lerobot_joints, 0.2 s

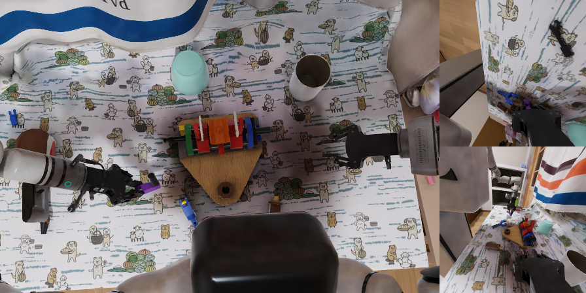R joints 6 87 -81 -71 -78 -97 -287, 257 -211 149, 10 83 -55, 99 -2 14, 22. L joints -10 -88 93 75 90 96 71, 207 206 81, -14 -67 -72, 91 20 -37, 19. Camera 109 28 964, 20 -1 -98, -7 -100 0
{"right_j1.pos": 6.1, "right_j2.pos": 86.9, "right_j3.pos": -80.8, "right_j4.pos": -71.4, "right_j5.pos": -77.6, "right_j6.pos": -96.9, "right_j7.pos": -287.4, "right_grip.pos": 35, "left_j1.pos": -9.8, "left_j2.pos": -87.6, "left_j3.pos": 92.6, "left_j4.pos": 75.0, "left_j5.pos": 89.7, "left_j6.pos": 95.7, "left_j7.pos": 70.9, "left_grip.pos": 30}

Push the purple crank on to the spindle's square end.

{"right_j1.pos": 6.1, "right_j2.pos": 86.9, "right_j3.pos": -80.8, "right_j4.pos": -71.4, "right_j5.pos": -77.6, "right_j6.pos": -96.9, "right_j7.pos": -287.4, "right_grip.pos": 34, "left_j1.pos": -7.7, "left_j2.pos": -89.6, "left_j3.pos": 88.3, "left_j4.pos": 71.4, "left_j5.pos": 88.1, "left_j6.pos": 94.2, "left_j7.pos": 62.8, "left_grip.pos": 0}
